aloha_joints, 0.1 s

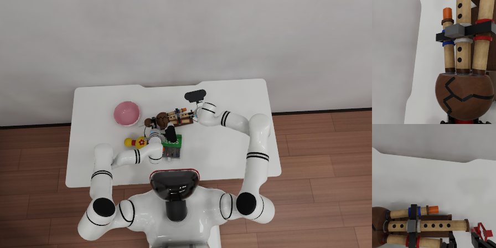R joints 75 84 -153 -73 -108 -56 237, 455 -107 151, 33 7 -94, 20 -98 0, 30. L joints -52 -108 157 81 -5 -74 -17, 444 120 89, 70 10 -71, -70 -10 -70, 30. Camera 42 -31 1300, 30 -2 -95, -6 -100 0
[-0.911, -1.877, 2.744, 1.415, -0.090, -1.293, -0.302, 0.48, 1.300, 1.459, -2.676, -1.280, -1.884, -0.975, 4.131, 0.48]

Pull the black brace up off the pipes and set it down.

[-0.911, -1.877, 2.744, 1.415, -0.090, -1.293, -0.302, 0.00, 1.341, 1.506, -2.671, -1.252, -1.898, -0.989, 4.174, 0.47]
